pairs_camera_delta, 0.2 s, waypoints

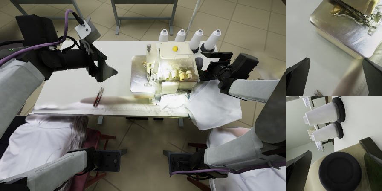R 301 -174 573, -10 -66 75, 0 75 66, 87. L -133 -124 433, 76 -29 58, 56 74 -37, 86. Camera 554, -2 -41 -91

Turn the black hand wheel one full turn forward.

R: position x=-12 y=+2 z=+4 rotation rx=-0.4 ry=+0.6 rz=-0.3 | L: grip=+1
